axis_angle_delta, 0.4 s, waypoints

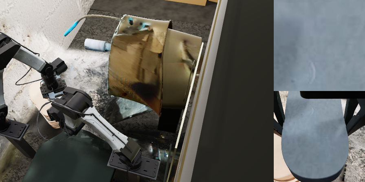R 219 150 300, 69 60 -41, 66 -76 0, 98. L 273 205 296, 3 4 -100, 66 -75 -1, 82. Camera -325 -416 1410, 55 16 -82, 28 -96 0

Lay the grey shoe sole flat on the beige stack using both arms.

right position: 2.2 2.5 -1.4; rotation: -0.59 0.39 0.71 3.1; gripper: 5.8
left rotation: 0.17 0.35 0.92 0.1; gripper: 4.2
